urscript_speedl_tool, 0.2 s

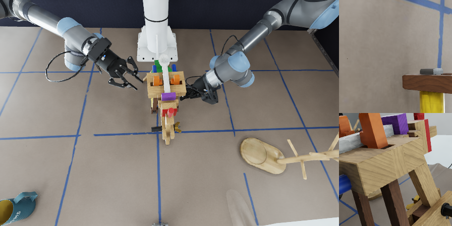R -104 473 338, 79 38 -48, -60 26 -76, 34. L 96 630 373, -61 79 -7, -78 -62 -9, 0. Camera 703, 4 91 41, 100 -5 0

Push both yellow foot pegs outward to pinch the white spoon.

speedl(in_tool([-0.113, 0.015, 0.085, 0.11, -0.45, 0.45]), a=5) # right
rq_move(157) # right
speedl(in_tool([0.000, 0.000, 0.000, 0.00, 0.00, 0.00]), a=5) # left
rq_move(255) # left
